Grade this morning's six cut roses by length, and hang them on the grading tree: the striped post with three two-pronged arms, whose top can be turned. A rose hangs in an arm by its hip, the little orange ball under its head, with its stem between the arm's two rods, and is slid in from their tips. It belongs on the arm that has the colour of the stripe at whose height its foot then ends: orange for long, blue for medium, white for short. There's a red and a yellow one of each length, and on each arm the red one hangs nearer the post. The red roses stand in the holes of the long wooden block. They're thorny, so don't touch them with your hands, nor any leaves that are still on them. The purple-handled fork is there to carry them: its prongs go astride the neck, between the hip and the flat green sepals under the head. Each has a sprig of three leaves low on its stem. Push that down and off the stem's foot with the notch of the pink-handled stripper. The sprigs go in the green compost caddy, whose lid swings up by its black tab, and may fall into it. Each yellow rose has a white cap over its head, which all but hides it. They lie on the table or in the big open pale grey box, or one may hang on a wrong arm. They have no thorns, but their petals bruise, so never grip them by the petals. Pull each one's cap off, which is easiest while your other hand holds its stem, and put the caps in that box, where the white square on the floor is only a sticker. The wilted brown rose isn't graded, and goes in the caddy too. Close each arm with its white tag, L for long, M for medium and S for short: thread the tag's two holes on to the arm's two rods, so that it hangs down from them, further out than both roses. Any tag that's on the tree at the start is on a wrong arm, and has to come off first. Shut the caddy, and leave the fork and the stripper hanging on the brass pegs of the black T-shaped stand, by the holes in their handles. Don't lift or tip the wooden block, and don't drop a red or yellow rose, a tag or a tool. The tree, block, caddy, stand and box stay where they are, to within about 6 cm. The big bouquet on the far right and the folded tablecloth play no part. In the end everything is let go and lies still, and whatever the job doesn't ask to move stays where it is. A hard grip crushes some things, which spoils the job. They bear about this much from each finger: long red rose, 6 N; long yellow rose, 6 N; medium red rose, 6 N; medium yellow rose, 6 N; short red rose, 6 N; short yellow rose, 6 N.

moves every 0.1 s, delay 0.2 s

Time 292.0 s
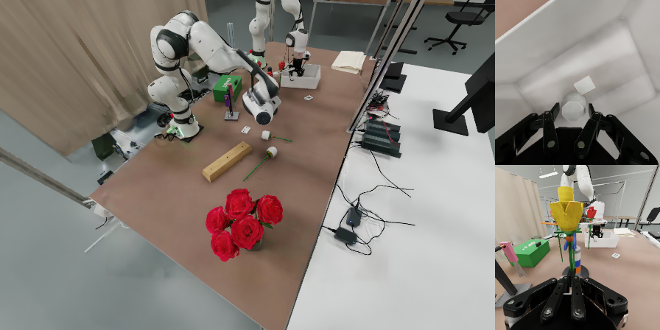C553 R523669506514535593599499486007e427565467 L594713642500600500574500432066e548557699

hold
R501500504 L500493499
R501500509501499500495 L500487499
R503500516500498500495 L499471500
R504500521500497499495 L497455502
R505502521 L496441504
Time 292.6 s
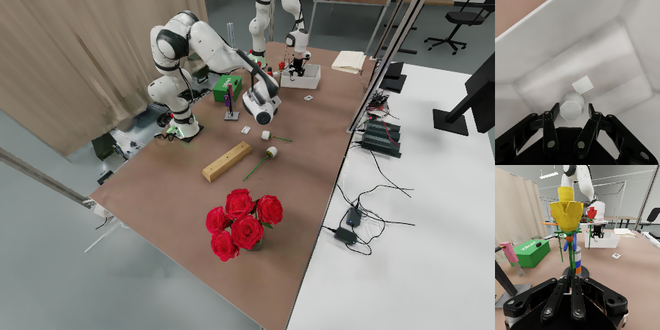C553 R523669507513535593599499486007e427565467 L595712641500600500574499433066e547557699

R505504519 L496431507501503499500
R505506514 L495432509501503499500
R505507510 L494438510501503499500
R505506506 L492453509
R505505504 L491467508
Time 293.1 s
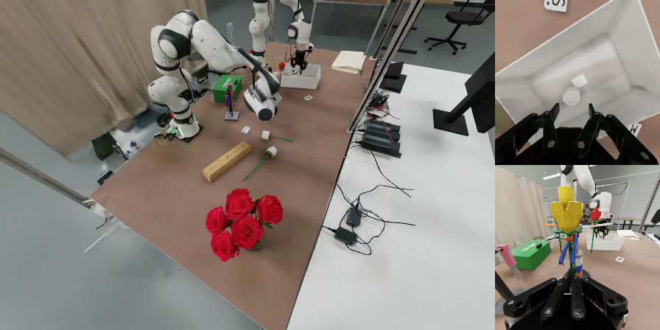C553 R523668513511534593599499489007e428565468 L596695639500600500575500434066e536552704

R504504503 L491480507500503502500
R504504503 L491489506500503502500
R504504503499500500519 L492492506500503502500
R504503502499500500519 L492493505500502502500
R503503501499500500519 L492493505500502502500
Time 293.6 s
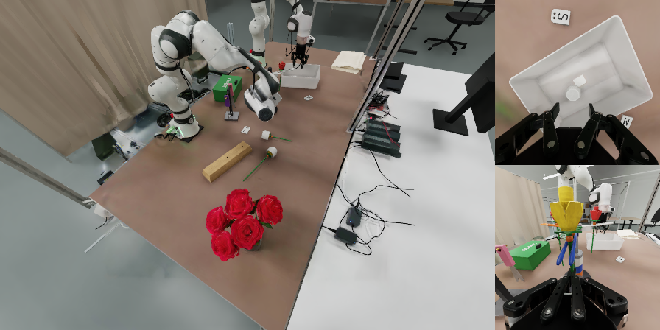C553 R523669514511534593599499489007e428565468 L596687640502600501575499434066e527550708

R503503501499500500506 L492493505500502502500
R503502501 L492493505500502502500
R503502501 L492493505499502502500
R503502501 L494492505
R503502501 L497493505
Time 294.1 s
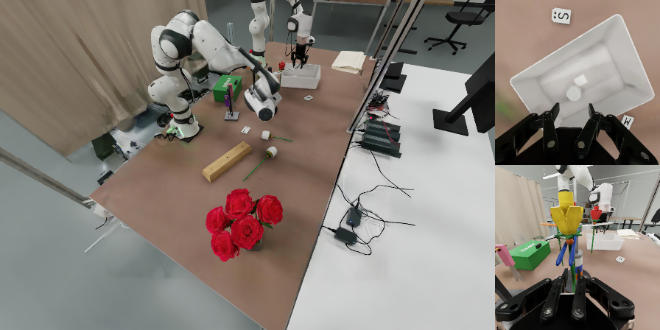C553 R523669514511535593599499489025e428565468 L595687640500600501575500434066e527550708

R503502501 L497494505
R503502501 L497496506
R503502500 L497497506
R503501499 L497497506
R502500498 L497497506
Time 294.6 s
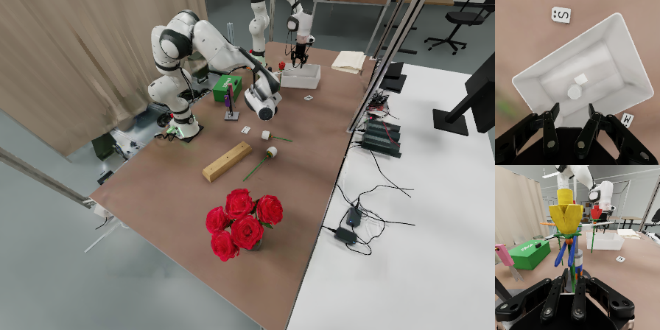C553 R524669515511535593599499489025e428565469 L595686640500600500574500433066e526550709

R502499498 L497497506
R502499498 L498497506
R502499498 L498498505
R502499498 L499499504
R502499498 L499500503
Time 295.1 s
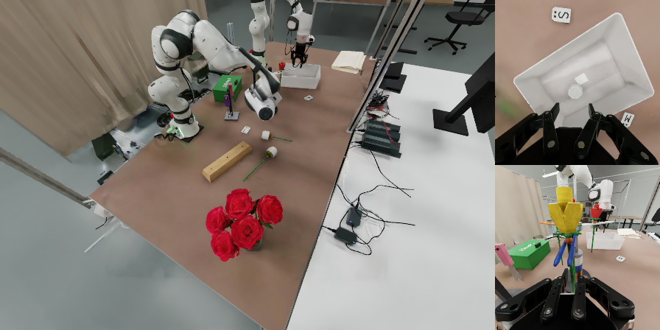C553 R524670515511536593599499489025e429565469 L594685640499600500574500432066e526550709

hold
hold
hold
hold
hold
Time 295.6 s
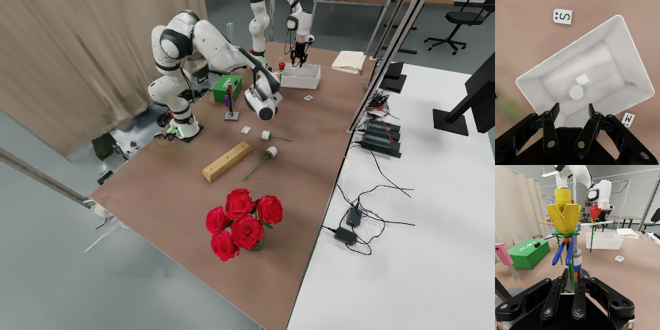C553 R524670514511536593599498488025e429565469 L594685641500600500574500432066e524550710

hold
hold
hold
hold
R498499495 L499496496500504500481
R498499489 L498492494500508500481
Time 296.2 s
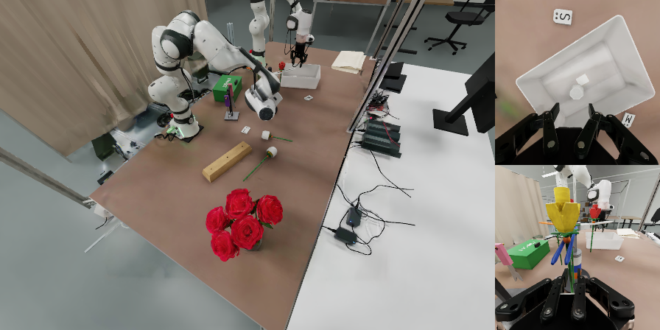C553 R524670515511536593599499488025e429565469 L594685642500600500574500432066e524550710

R497500480 L494482488500516500483
R496500473 L490472482500523500500
R493501462 L485458472500535500500
R491502453 L480447464500544500500
R490502451 L474439456500554500500
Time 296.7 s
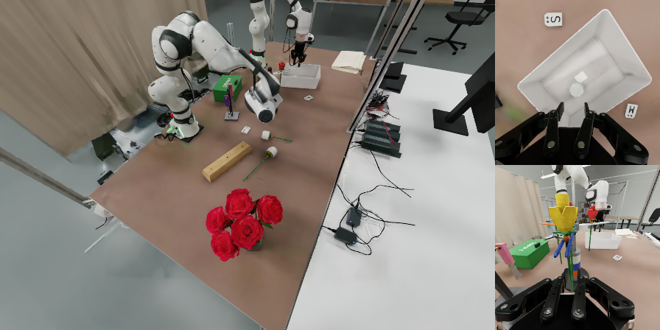C553 R524669510512535593599499487025e429566467 L592681640500600500560500420048e522550711

R491502452 L471435452500561500500
R491506456495498503506 L469435451500565500500
R492509460490498506506 L468438452500566500500
R490512454481500513506 L469443454500567500500
R489513445474501517500 L469447456501567500500
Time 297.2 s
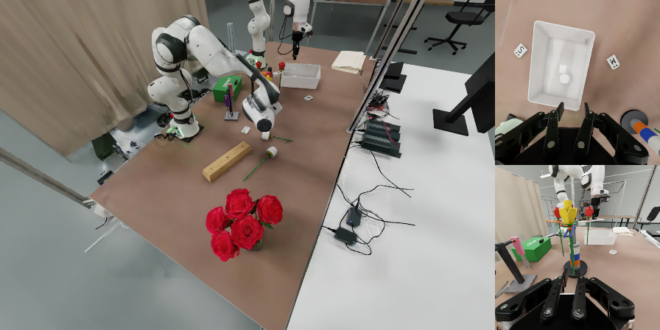C553 R522670492512537592599500486028e428567463 L581659625500600500488500401048e514549715

R487515430465504521500 L470450457501567500500
R485514421458507523500 L471453458501567500500
R483513415454510522500 L472456458502567500500
R482512414453512521500 L473460458502567499500
R481516415453514518500 L475465456502567499500
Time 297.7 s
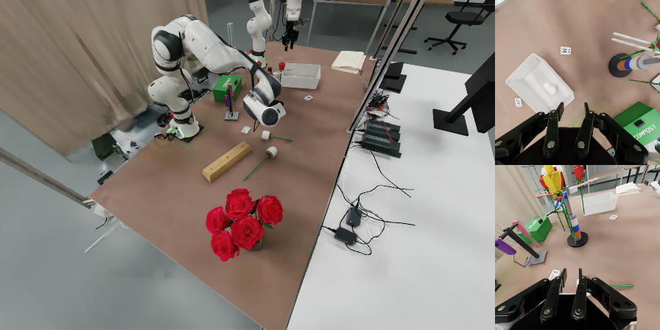C553 R518677467501569573595521478031e427566464 L565639610500600498414499449048e513549717

R482521416454514515500 L477470454502567498500
R483527424457514512500 L479475452503567498500
R484530432460513509500 L479478450503567498500
R486531444466511506500 L480482447503567498500
R489532452470509504500 L480486444503567497500
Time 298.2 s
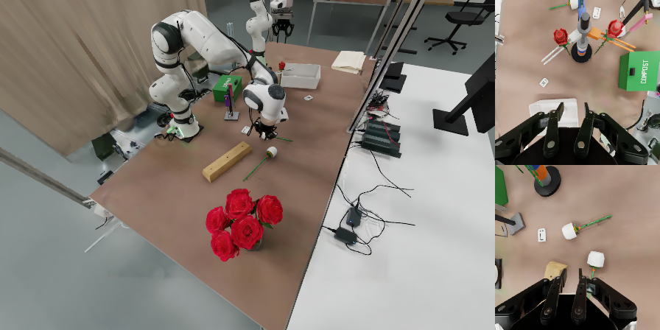C553 R512685435489597522582521447031e426563470 L549623598498600497407500537048e515549714

R493529463476507503500 L482491440503567497500
R496527470480505502500 L482495437502566497500
R498520479485502501500 L485501431502565498500
R499514485489501500500 L487506428502564498500
R500507491493499499500 L491511426503558498500
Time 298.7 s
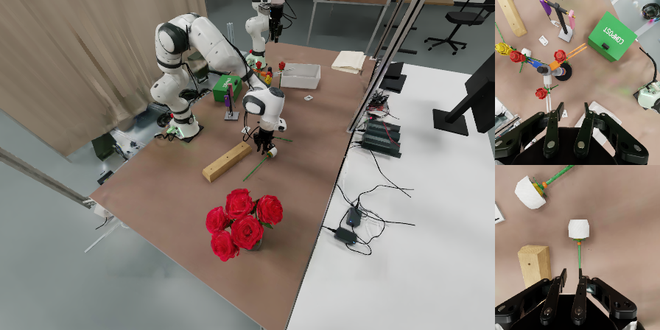C553 R508696419483598491573506431031e430565472 L535616582499600498473502596048e521551703

R499502494495498499500 L494516426502553498500
R499499496496498499500 L498519429502544499500
R499499497497497499500 L500521434502537499500
R499499498497497499500 L504520443502528499500
R499499498498497499500 L506519451501521499500
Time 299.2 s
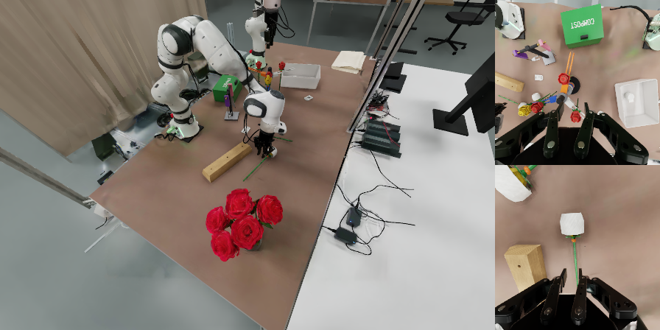C553 R508699416482597485571502429031e433567472 L527617562499600499547502588048e528558684

R499499498498497499500 L508517459501514498500
R499499498498497499500 L509516466501510498500
R499499498498497499500 L510514474501506497500
R499499498498497499500 L510513479501502497500
R498499499498498499500 L511513483501499497500
